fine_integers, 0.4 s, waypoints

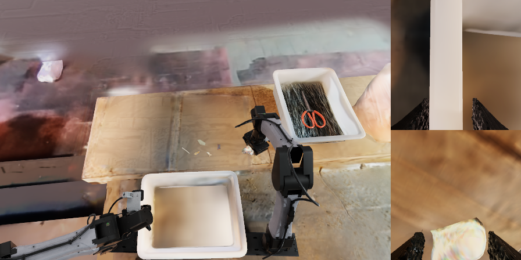R 399 -287 14, -4 0 -100, -86 -50 4, 59. L 120 189 27, 46 -14 -88, 7 -98 20, 39. Camera 17 -42 922, 47 3 -88, 2 -100 -2
39930,-28731,1432,27032,-15512,-541,5920,11977,18925,2739,28783,1675,6909,3917

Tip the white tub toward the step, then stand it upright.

39763,-28808,1240,26955,-15466,-516,5078,11881,18858,2691,28778,1620,6831,3844
